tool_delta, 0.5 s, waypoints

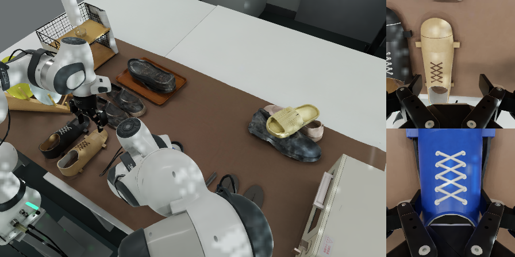R -129 922 490, 11 98 16, 89 -3 -45, 72. L -379 827 624, -10 98 -19, 89 0 -45, 87. Camera 965, 0 80 60, 100 -1 0

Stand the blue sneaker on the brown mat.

R497491508502502500460 L500501500500500500501
